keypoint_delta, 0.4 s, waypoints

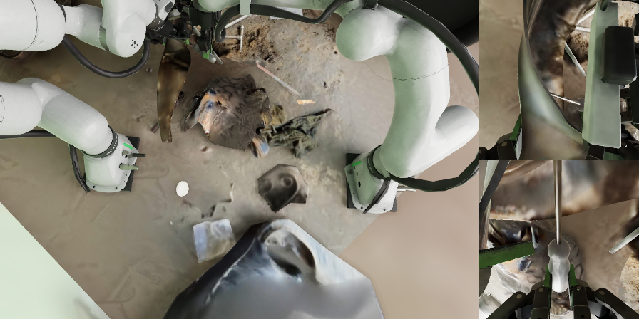R -106 895 646, -8 93 -35, 24 36 90, 22. L -204 850 655, 24 93 28, 97 -25 1, 67. Camera 1041, 1 96 27, 100 -1 0

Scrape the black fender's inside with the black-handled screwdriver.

R503500501506509521496493481 L497501502462510499538490499
